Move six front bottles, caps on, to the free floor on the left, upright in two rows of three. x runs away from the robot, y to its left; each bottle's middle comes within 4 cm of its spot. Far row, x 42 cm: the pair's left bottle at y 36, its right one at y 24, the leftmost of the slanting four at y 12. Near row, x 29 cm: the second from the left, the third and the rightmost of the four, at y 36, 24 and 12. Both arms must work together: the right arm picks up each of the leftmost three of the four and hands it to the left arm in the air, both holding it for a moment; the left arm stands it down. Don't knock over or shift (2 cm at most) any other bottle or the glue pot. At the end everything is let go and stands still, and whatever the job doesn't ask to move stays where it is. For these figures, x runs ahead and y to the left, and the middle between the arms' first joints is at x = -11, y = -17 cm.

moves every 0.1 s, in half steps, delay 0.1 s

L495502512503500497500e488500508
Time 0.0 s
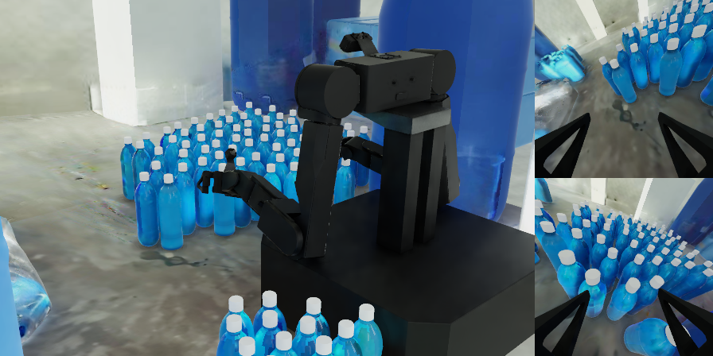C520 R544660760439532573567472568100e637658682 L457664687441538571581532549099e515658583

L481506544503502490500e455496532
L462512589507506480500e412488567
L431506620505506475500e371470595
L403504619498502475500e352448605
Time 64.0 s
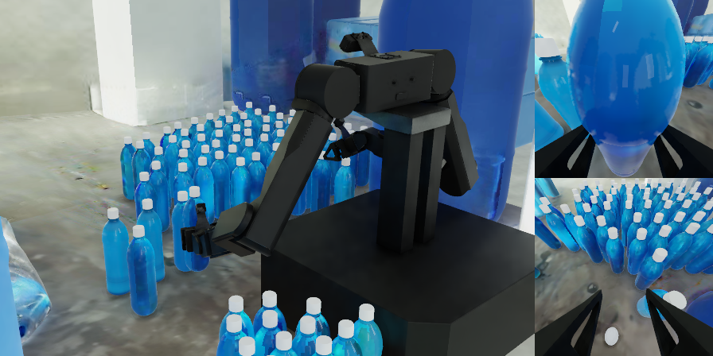C520 R557661758439553559569499573064e653650692 L445692666464518592593499537069e487638564

R558500530503524505500 L452532436491482498490
R539502519502516504500 L466528448494488498490
R531502516500514503500 L470526452494490498490
R530502517500514503500 L470526454494488498490
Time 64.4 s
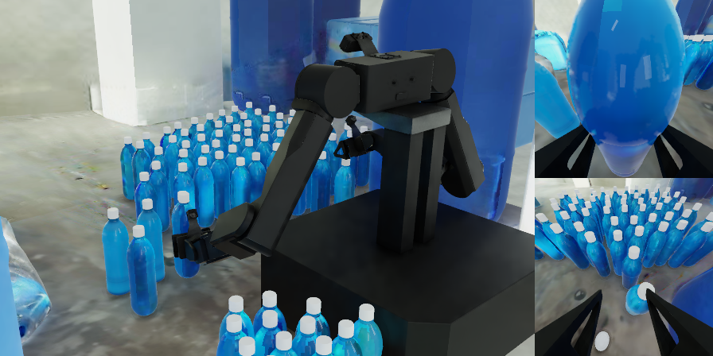C520 R566661763445550568578500563064e656650687 L438695660457519588590499544069e488637563

R533504517502514501500 L469522456493488499490
R525508511502512501500 L475520461494490498490
R521510510499510502500 L481520463494492498490
R518508507499508502500 L483522465494494498490
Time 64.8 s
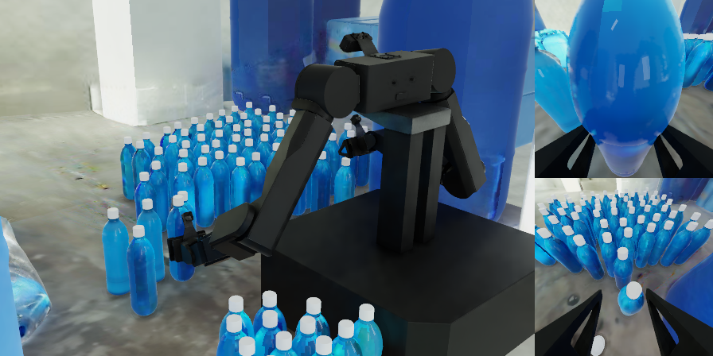C520 R571661766450548572582499557064e656650686 L434696657453519586587499549069e488637563

R521506510499508502500 L483520465496494499490
R519508508499508502500 L478518464496492499490
R516508506500508500500 L482516469496492499490
R513508506500508500500 L483516470496494499490
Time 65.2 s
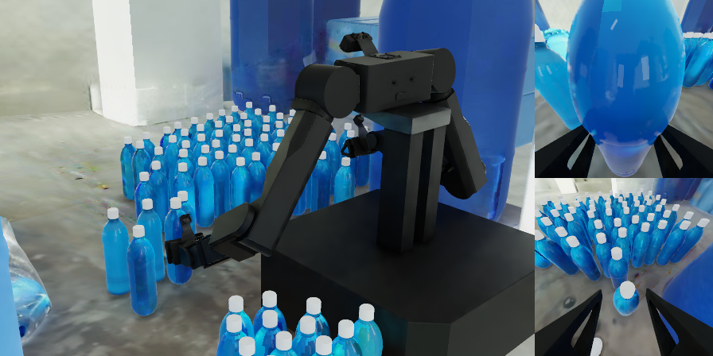C520 R574661768453547575584499554064e657650685 L432697654451519585586499551068e488637563

R515508504499506502500 L485516472496494499490
R512506505 L485516472494494498490
R509506502 L488514477496496499490
R504506498 L491512479
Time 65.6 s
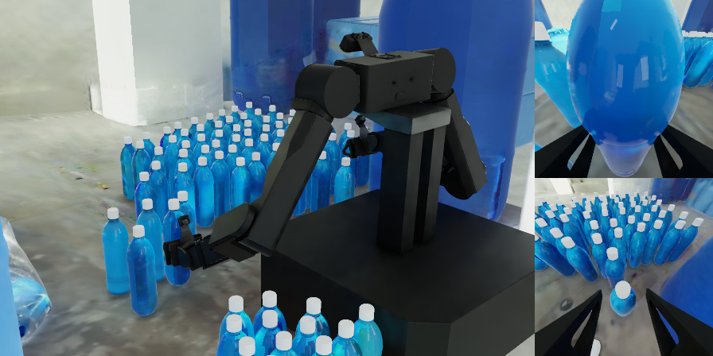C520 R575661769454546576585499552064e657650684 L431697654450520584586499552068e488637563

R504504498 L491512479
R504504498 L491512479
R503504500 L493512481
L494510482
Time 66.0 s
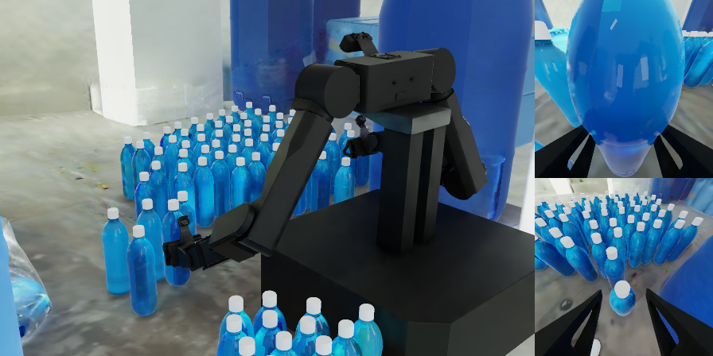C520 R576661769454547576585499552064e657650684 L431698653449520584585499552068e488637563

L496506486
L496504489
L499506492
L501504493
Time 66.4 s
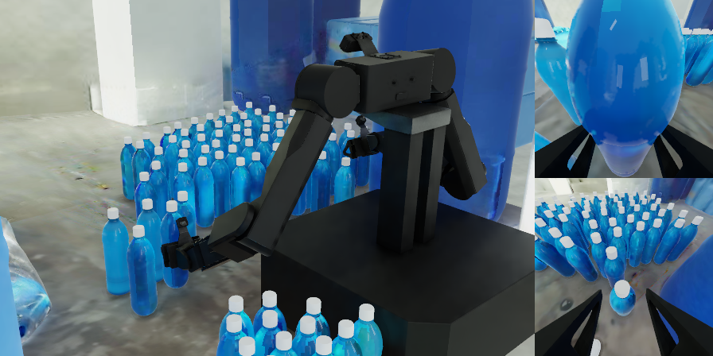C520 R576662769454547576586500552064e657650683 L430698652449521583585500552068e488637563

L503502497
hold
hold
hold
